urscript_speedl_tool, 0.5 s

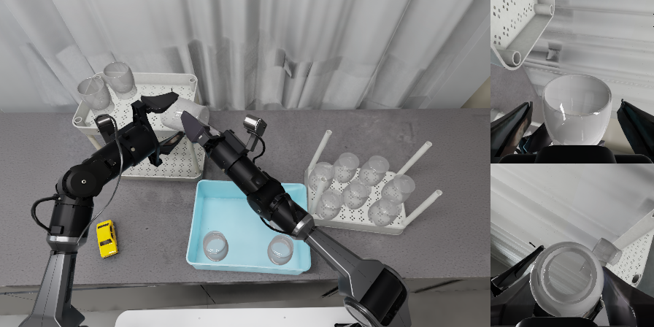R -112 482 402, -68 -20 70, 24 85 47, 63. L -147 480 412, 57 17 81, 1 -98 21, 92. Camera 852, 0 85 52, 100 0 0

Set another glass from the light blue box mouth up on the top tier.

speedl(in_tool([0.001, 0.000, 0.000, 0.00, 0.00, 0.00]), a=5) # right
rq_move(123) # right
speedl(in_tool([0.000, 0.000, 0.006, 0.01, 0.00, 0.01]), a=5) # left
rq_move(97) # left
